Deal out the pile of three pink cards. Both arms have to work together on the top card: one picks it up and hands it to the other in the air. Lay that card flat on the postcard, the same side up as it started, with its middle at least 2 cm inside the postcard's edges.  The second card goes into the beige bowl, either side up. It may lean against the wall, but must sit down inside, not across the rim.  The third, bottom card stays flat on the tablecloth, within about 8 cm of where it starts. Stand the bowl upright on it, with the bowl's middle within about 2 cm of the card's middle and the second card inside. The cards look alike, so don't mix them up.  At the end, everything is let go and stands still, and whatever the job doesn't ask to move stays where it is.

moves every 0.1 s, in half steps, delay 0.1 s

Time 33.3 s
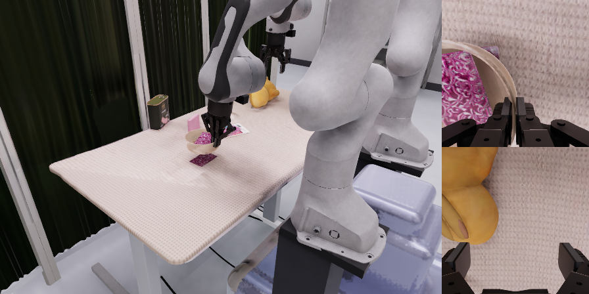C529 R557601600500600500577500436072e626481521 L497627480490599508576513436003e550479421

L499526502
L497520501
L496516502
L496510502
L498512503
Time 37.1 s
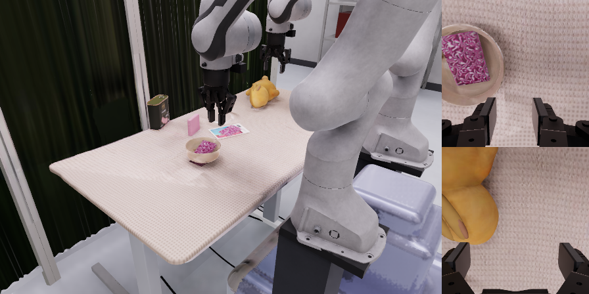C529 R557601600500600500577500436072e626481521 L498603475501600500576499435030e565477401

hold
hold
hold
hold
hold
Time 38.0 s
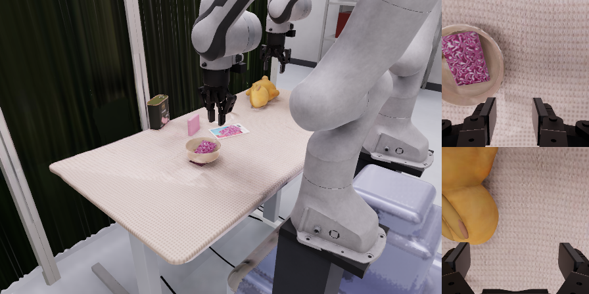C529 R557601600500600500577500436072e626481521 L498603475501600500576499435030e565477401

done
